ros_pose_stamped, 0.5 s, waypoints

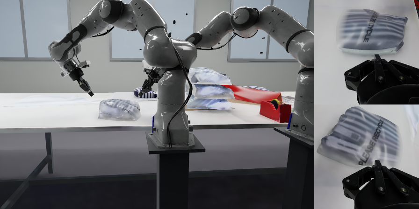R 478 404 119, 23 58 -78, 95 4 31, 0. L 484 693 121, 3 -57 -82, -100 -2 -2, 0. Camera -928 453 323, 98 -10 -19, -10 -99 0
right_pose: {position: {x: 0.4776, y: 0.4038, z: 0.1193}, orientation: {x: -0.619, y: -0.711, z: -0.314, w: 0.109}}
right_gripper: {position: 0.0000}
left_pose: {position: {x: 0.4845, y: 0.6933, z: 0.1214}, orientation: {x: 0.679, y: -0.670, z: 0.221, w: 0.205}}
left_gripper: {position: 0.0000}

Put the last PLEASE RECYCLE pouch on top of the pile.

right_pose: {position: {x: 0.4836, y: 0.3772, z: 0.0726}, orientation: {x: -0.605, y: -0.724, z: -0.311, w: 0.114}}
left_pose: {position: {x: 0.4837, y: 0.6796, z: 0.0713}, orientation: {x: 0.692, y: -0.655, z: 0.219, w: 0.207}}
